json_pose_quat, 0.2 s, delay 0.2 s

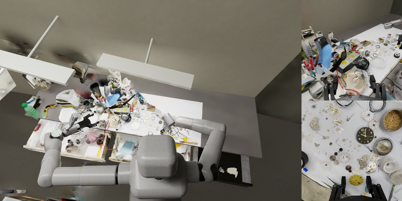R 361 -88 13, 4 2 -100, 49 -87 0, 43. L 406 428 204, 58 -75 -31, -79 -61 0, 68. Camera -112 37 1357, 50 -1 -87, -3 -100 0
{"right": {"position": [0.361, -0.088, 0.013], "rotation": [0.006, -0.968, -0.251, -0.020], "gripper": 0.043}, "left": {"position": [0.406, 0.428, 0.204], "rotation": [0.258, 0.727, -0.358, 0.526], "gripper": 0.068}}

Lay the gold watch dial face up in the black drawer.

{"right": {"position": [0.362, -0.088, 0.013], "rotation": [0.004, -0.968, -0.250, -0.021], "gripper": 0.042}, "left": {"rotation": [0.259, 0.726, -0.358, 0.526], "gripper": 0.069}}
